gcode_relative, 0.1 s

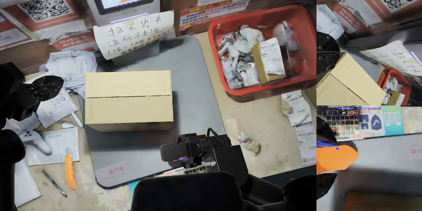R 173 -66 78, 0 25 -97, 100 -3 0, 57. L 411 252 343, 41 -58 -71, -82 -58 0, 0. Camera 152 25 1181, 18 -3 -98, -18 -98 0

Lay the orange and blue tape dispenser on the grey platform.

T1 G91 G1 X-0.4 Y13.3 Z-5.9 A-0.1 B0.2 C0.4 S33.7
